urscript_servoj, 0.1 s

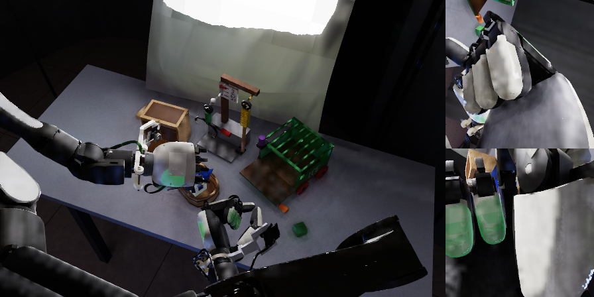R joints -70 -82 29 -154 -82 -43, 296 -104 136, 86 -40 -31, -42 -91 0, 0, tips 31 84 72, 35 62 76, 26 77 6, 42 73 -5, 58 70 -17. L joints 47 -43 24 -1 -37 107, 299 63 139, 13 -21 -97, 37 -90 24, 14, tips 19 -89 70, 21 -52 84, 10 -74 11, 26 -74 1, 43 -74 -10. Camera -126 -221 880, 57 27 -77, 41 -91 0
servoj([-1.2228, -1.4278, 0.5119, -2.6881, -1.4269, -0.7450]) # right
rq_move(255) # right
set_thumb([0.031, 0.084, 0.072]) # right
set_index([0.035, 0.062, 0.076]) # right
set_middle([0.026, 0.077, 0.006]) # right
set_ring([0.042, 0.073, -0.005]) # right
set_little([0.058, 0.070, -0.017]) # right
servoj([0.8143, -0.7491, 0.4172, -0.0120, -0.6455, 1.8723]) # left
rq_move(216) # left
set_thumb([0.019, -0.089, 0.070]) # left
set_index([0.021, -0.052, 0.084]) # left
set_middle([0.010, -0.074, 0.011]) # left
set_ring([0.026, -0.074, 0.001]) # left
set_little([0.043, -0.074, -0.010]) # left

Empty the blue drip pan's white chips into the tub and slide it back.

servoj([-1.2357, -1.4349, 0.5243, -2.7032, -1.4315, -0.7398]) # right
servoj([0.7607, -0.6874, 0.5403, 0.2649, -0.6549, 1.3497]) # left
rq_move(255) # left
